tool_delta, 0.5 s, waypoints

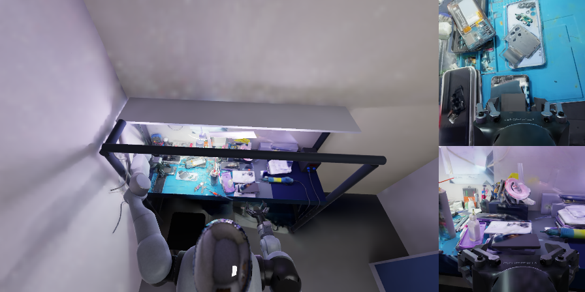R 254 1130 469, -10 29 95, 99 0 10, 102. L -371 1221 739, 37 91 18, -13 24 -96, 67. Camera 1239, 2 77 64, 100 -2 0

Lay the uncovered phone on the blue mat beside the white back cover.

L500499497500500500469
